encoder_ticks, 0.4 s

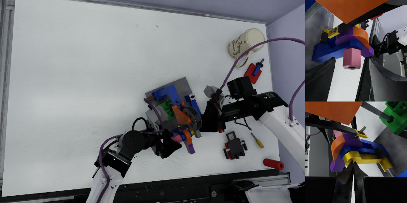R joints 12 111 79 -65 -69 -42, 270 -96 122, -24 90 -35, 62 -14 -77, 0. L joints -33 96 32 52 45 -45, 240 -16 118, 20 -97 -14, -57 -23 79, 55. Camera 297 199 700, 12 -23 -97, -2 -97 23
2184,3316,2942,1312,1261,1568,0,1669,3141,2414,2641,2555,1533,55

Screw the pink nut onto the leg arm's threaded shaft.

2184,3316,2942,1312,1261,1568,0,1666,3136,2414,2631,2547,1538,22
